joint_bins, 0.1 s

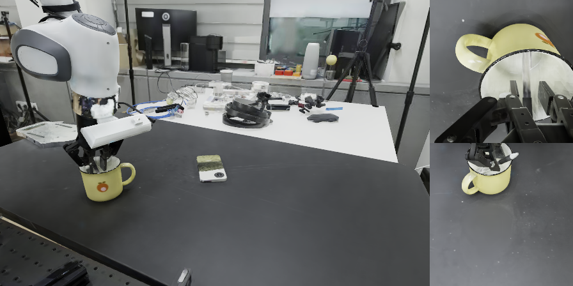R joints 39 21 -21 -150 91 159 -142, 370 94 72, 7 27 -96, -96 29 1, 30. Camera -36 -401 398, 84 36 -41, 40 -91 2

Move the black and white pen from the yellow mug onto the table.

128 128 128 128 128 128 128 79
